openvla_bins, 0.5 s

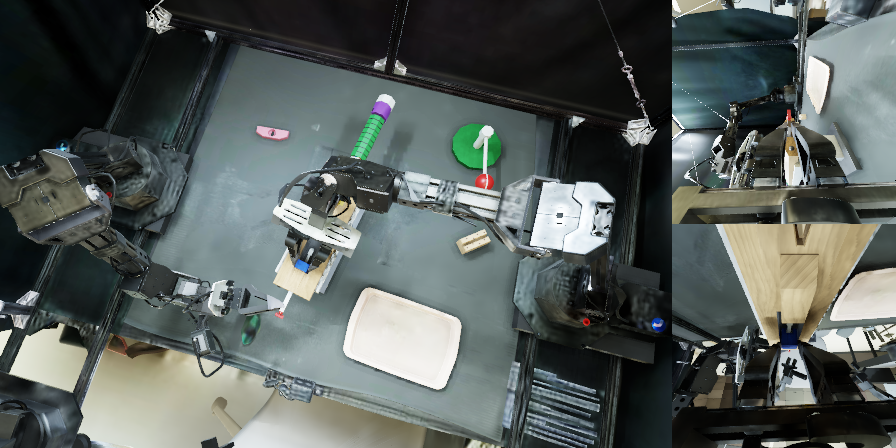R -59 71 799, -25 66 71, 90 42 -8, 23. L -105 151 806, 98 19 -5, 0 25 97, 4. Camera 936, 0 -25 -97

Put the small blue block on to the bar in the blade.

128 128 128 128 128 128 0 130 124 128 125 128 126 72
